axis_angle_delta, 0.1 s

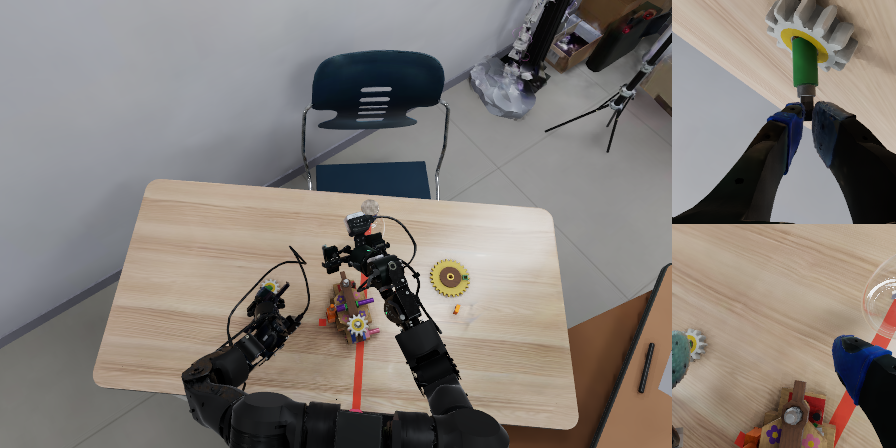R 430 70 203, 56 50 -67, 47 -85 -24, 77. L 347 260 51, 72 27 -64, -65 60 -47, 6. Camera -28 50 1249, 44 3 -90, 9 -100 1

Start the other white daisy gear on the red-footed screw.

right position: 0.0 0.0 0.0; gripper: 7.7
left position: -0.9 0.2 -0.1; rotation: 0.17 0.53 0.83 0.9; gripper: 0.0
